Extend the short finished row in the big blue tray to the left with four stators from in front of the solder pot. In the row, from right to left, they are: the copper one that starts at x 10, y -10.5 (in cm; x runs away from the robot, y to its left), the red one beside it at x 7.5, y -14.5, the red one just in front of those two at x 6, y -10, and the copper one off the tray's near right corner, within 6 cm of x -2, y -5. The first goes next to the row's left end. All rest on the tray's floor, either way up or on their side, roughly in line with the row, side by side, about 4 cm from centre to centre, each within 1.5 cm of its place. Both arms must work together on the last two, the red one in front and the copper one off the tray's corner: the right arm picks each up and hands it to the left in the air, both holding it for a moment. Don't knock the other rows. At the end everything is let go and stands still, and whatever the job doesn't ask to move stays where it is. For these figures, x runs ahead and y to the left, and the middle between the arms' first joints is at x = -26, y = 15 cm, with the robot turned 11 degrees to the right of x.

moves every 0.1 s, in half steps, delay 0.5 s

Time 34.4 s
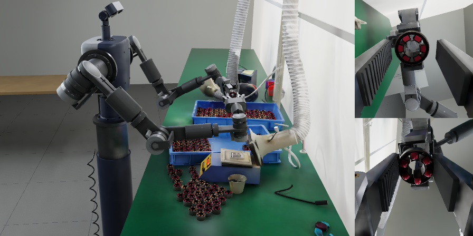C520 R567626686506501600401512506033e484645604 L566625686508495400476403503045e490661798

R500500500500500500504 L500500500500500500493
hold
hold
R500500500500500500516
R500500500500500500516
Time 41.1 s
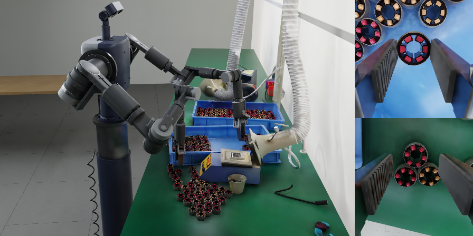C520 R503697649500600501522501402047e479640577 L589699728511599491437500422033e517623787

hold
hold
L500500500500500500490
R498504500500496500500 L500508500
R494508499500492500500 L500516500500500500504
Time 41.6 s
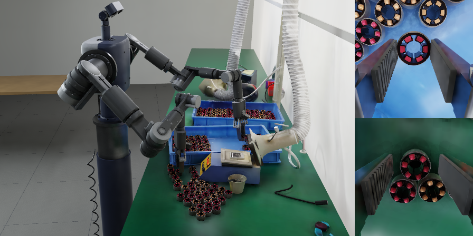C520 R504706649500600501522500402047e476643576 L589699728511599491437500422033e517623787

R496514498 L502520498
R500518500 L502524498
R500516500e503492492 L502524498500500500490
R498512500e505488489 L504524498
R500506496500500500479 L508520497500500500504
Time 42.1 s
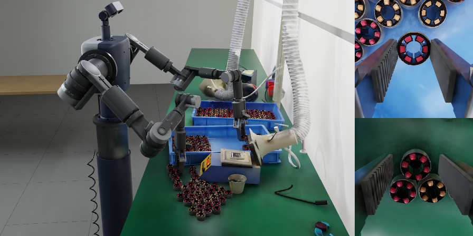C520 R503706649500600501524501403047e476643576 L589699728511599491437500422033e517623787

R500502498500500500479 L510518499
R500500500500500500486 L508512499
R500500500500500500494 L504506500500500502490
R500500500500500500494e508488495 L502502498500500502514
R500500500500500500494e508488495 L502500498500500500506
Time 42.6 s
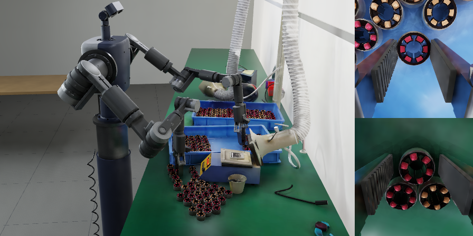C520 R503711649500600501526501403044e476643575 L590705728512599491437500422033e516624786

R502500498500500500504
hold
hold
hold
R500494500
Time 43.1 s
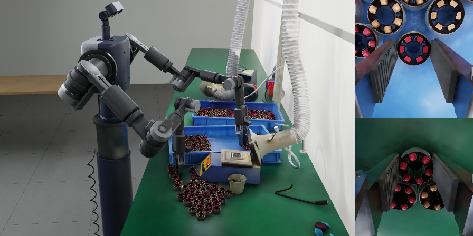C520 R502711649500600501526501403032e476642574 L591708728511599491437500423037e517623783

R500490500
R502482500 L500494502
R502476500 L500486500
R502474502 L500478500
R502474502e518472496 L500474500
R502474502e519468494 L502472500
R504474498 L502472500
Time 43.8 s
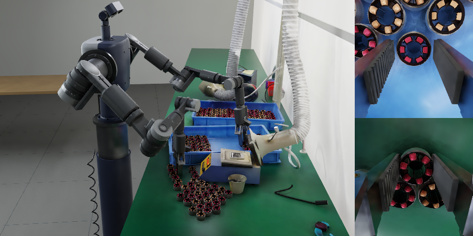C520 R502710649500600501526501403033e477641574 L591708727511599491437500423040e517622783

R502474500 L502472500500500500508
R502474500 L502472500500500500508
R502474502 L502474500500500498506
R502474502e516470496 L502476500
R502474500e516468496 L500478502e507484507
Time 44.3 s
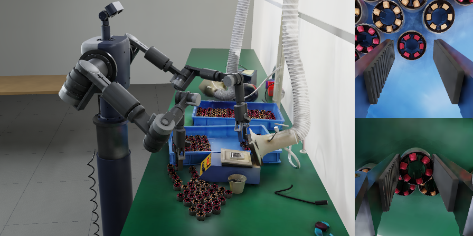C520 R503703649500600501526501403033e480636573 L591703727511599491436500423040e517621784

R504474498 L502478502e507482505
R502486500 L504486504
R502496500 L500494500
hold
hold
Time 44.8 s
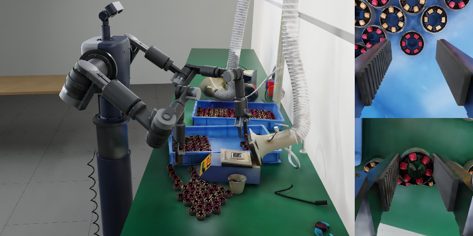C520 R502697649499600501526501403033e482632573 L590696727511599491437500423045e518619785

hold
hold
L493502489496502502500e500502498
L471508457483506508500e494516503
L446508415464512516500e489536511
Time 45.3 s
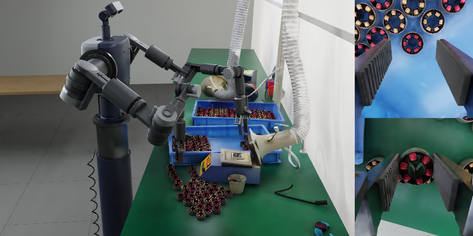C520 R503694649500600501526501403033e483630573 L591693727511599491437500423045e519618786

L425498381448518520500e482554516
L413472365434518519500e472568523
L413436365423516516500e465580530
L427400383417512513500e457584531
L448368411414508507500e451584528
L470344451413502499500e445584528
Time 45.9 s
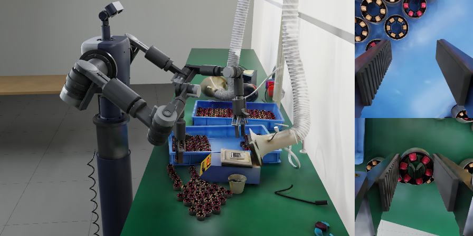C520 R503694649500600501526501403033e483629573 L583694714502596472432481429045e517623787

L489334493419494495500e441580529
L503342530427488492500e441572527
L514358555437486491500e444560524
L515386567451484491500e452548519
L513416561465486492500e461536514
